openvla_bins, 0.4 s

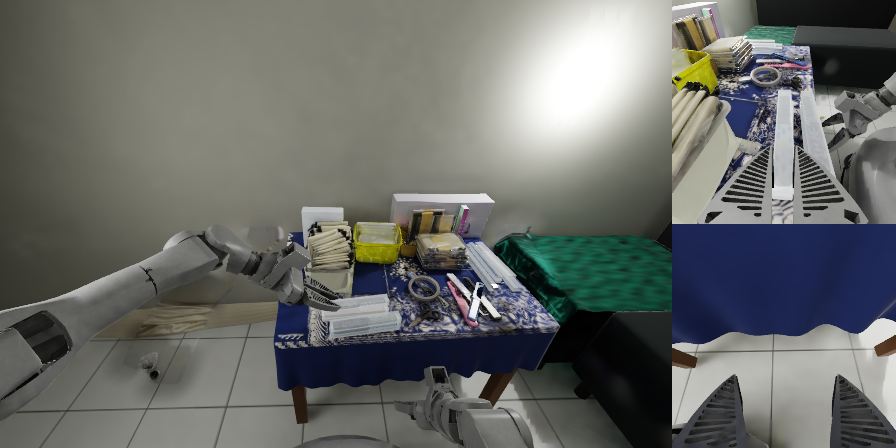R 236 518 775, -3 48 88, 100 2 3, 119. L -6 210 731, 76 48 44, 16 52 -84, 26. Base. Camera 633, 0 -85 -53

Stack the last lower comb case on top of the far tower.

128 128 128 128 128 128 253 126 131 131 129 134 132 41 128 128 128
